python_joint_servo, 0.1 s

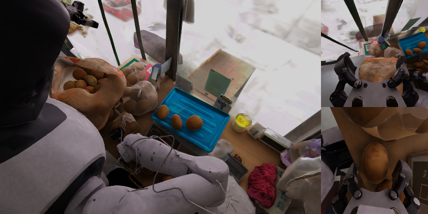R joints -14 -60 -30 -115 -28 24 46, 218 -5 27, 9 33 -94, 96 -27 0, 104. L joints 65 -22 -106 -121 11 12 -74, 460 350 489, 79 -21 -57, -26 -97 1, 120. Camera 60 -326 958, 42 33 -85, 61 -79 0
right.servo_j([-0.249, -1.055, -0.515, -2.012, -0.480, 0.420, 0.794])
right.gripper.move(0.104)
left.servo_j([1.131, -0.385, -1.854, -2.108, 0.189, 0.211, -1.300])
left.gripper.move(0.120)

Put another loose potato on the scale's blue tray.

right.servo_j([-0.275, -1.074, -0.523, -1.967, -0.487, 0.412, 0.773])
right.gripper.move(0.100)
